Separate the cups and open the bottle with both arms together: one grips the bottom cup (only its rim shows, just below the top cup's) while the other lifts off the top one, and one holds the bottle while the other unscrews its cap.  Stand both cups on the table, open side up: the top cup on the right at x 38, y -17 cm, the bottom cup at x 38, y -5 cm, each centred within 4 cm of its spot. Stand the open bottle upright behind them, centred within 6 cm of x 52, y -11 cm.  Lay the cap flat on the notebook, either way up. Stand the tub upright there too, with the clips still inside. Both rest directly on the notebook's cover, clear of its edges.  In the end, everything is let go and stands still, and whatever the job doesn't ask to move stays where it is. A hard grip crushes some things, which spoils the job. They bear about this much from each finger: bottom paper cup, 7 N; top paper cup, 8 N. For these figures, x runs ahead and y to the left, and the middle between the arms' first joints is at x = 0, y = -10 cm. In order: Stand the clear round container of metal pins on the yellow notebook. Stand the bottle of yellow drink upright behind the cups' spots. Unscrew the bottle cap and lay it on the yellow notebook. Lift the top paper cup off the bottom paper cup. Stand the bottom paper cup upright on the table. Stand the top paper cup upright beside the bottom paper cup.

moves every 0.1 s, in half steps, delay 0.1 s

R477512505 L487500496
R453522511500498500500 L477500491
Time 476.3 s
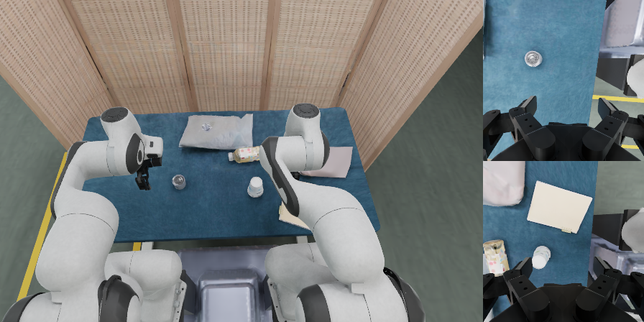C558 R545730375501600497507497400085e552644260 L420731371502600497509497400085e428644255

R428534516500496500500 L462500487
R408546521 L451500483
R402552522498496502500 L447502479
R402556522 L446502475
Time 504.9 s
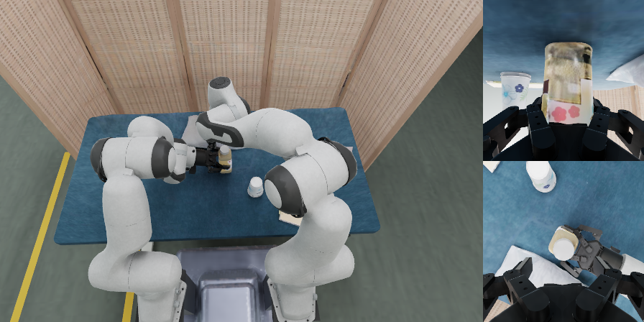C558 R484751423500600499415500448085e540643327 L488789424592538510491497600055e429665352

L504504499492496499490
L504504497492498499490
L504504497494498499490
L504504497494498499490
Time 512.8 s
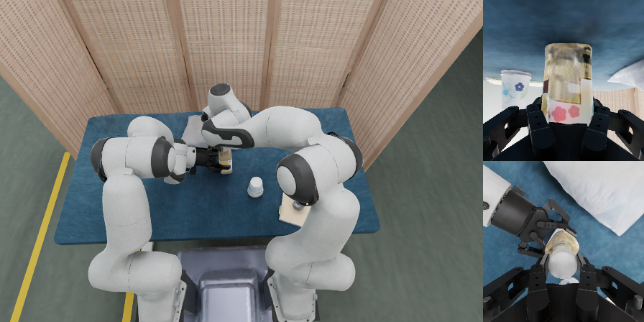C558 R485758424500600500575500567038e547646335 L489789423592538509490500600055e429666353

hold
hold
hold
R527494490 L500500500500498500530
R552488481 L500500500500498500530
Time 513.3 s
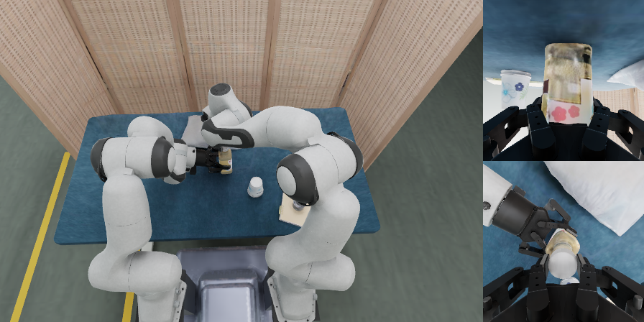C558 R485758424500600500574500567038e547646334 L489789423592538509490500600055e429666353

R579486471500504500490 L500500500500500500530
R598486464502508498490 L508490499499502496520
R596488462504510497490 L510486501501502494511
R596502462505522495490 L510486501501502494500
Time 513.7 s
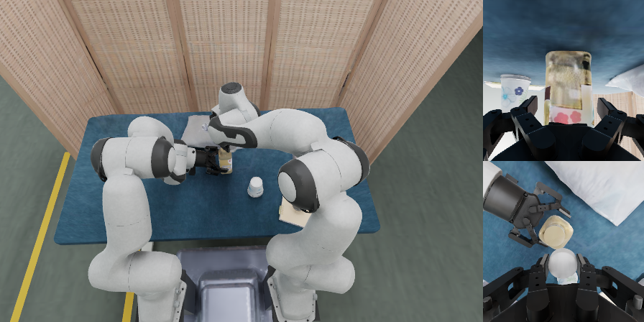C558 R495756421498600497576503565038e548643328 L488791423591540510489500599084e429666353

R592514463508532497490 L508486501
R572520470508530497490 L506488501
R575526471508536497490 L488484502
R579528473508542497490 L468480500
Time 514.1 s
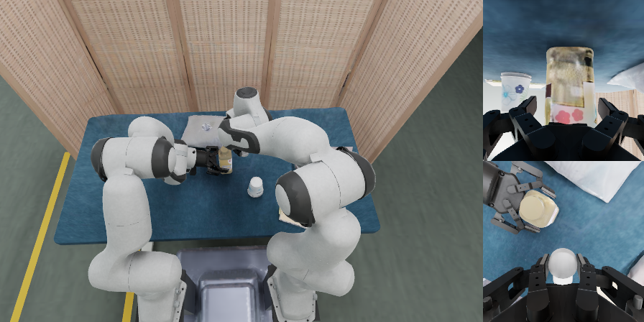C558 R507757416499600497583503555038e546640319 L489790423592539510490500599085e429666353

R566524479508538497490 L462480499
R572526478508540497490 L437472495
R575526475508544497490 L419466487
R564522481508540497490 L423470481
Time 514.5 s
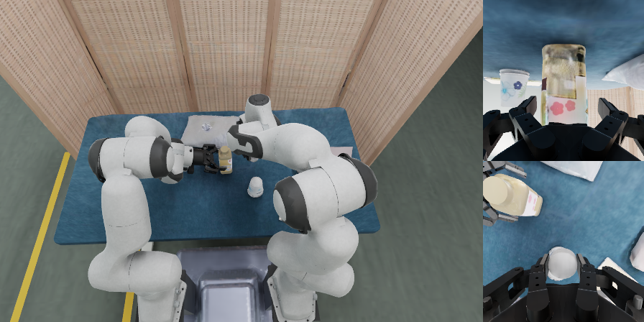C558 R517761412499600497592502539038e545639315 L485788425592537511489499599085e428665352

R572524478508542497490 L418466475500504502500
R576526477508546497490 L419462473502504502500
R562522481506538499490 L436468473
R570524478506542499490 L441464470514508500500
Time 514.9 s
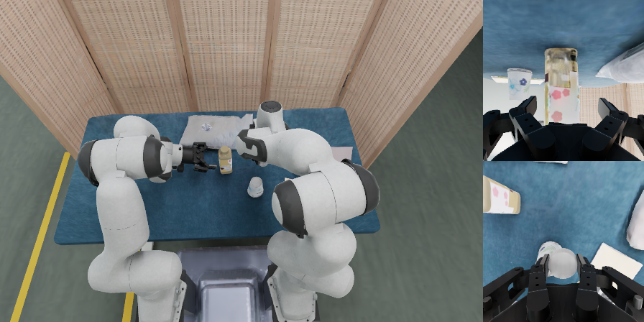C558 R528765408499600497598501521038e544638312 L474783424592537512488497599085e424662349

R574526478506544497490 L447464467524512499500
R562522481508538497490 L457470468524512499500
R568526478508542497490 L455468468528514498500
R571528476508544497490 L455466468534514499500
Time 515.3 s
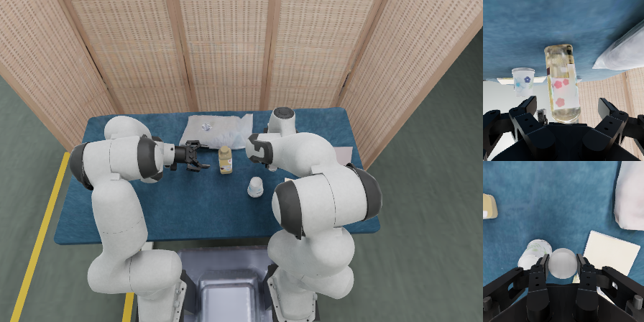C558 R538768405499600497600501502038e544638310 L467779423593535513492486599085e421659347

R562522479506538497490 L459470469530514500500
R568524478506542497490 L457466470534514499500
R572526478506544497490 L455464468536516499500
R560522483506538497490 L461470469530514500500
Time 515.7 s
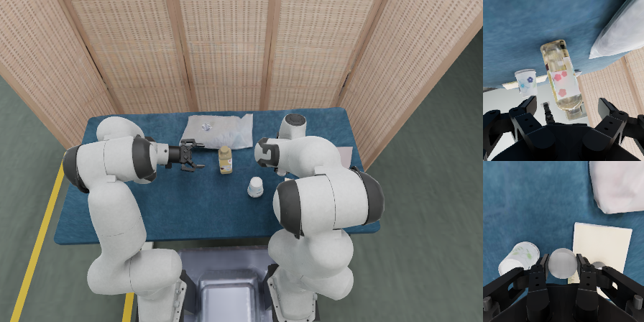C558 R548772401499600498598500483038e545638309 L463774422594531513497469595085e419658344

R568526480506540497490 L457468468532514500500
R572528478506544497490 L457464468536514499500
R560524483506538497490 L463470469532514498500
R566530481506540497490 L457466468534514499500
